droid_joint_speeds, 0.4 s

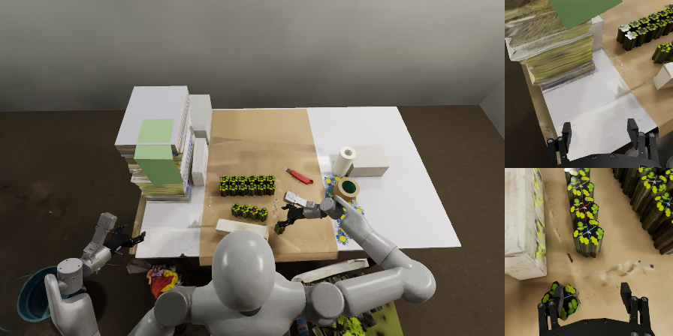R joints -89 103 76 -111 58 24 41, 394 -156 85, 20 68 -70, 96 -29 0, 71. L joints 71 46 -106 -123 -56 56 -64, 251 431 280, 74 -30 -60, -38 -93 0, 71. Camera -98 -3 1229, 55 -1 -83, -1 -100 0

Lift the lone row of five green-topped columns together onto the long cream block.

[0.00, 0.00, 0.00, 0.00, 0.00, 0.00, 0.00, 0.00, -0.13, -0.01, 0.20, 0.06, 0.02, -0.10, 0.00, 0.00]
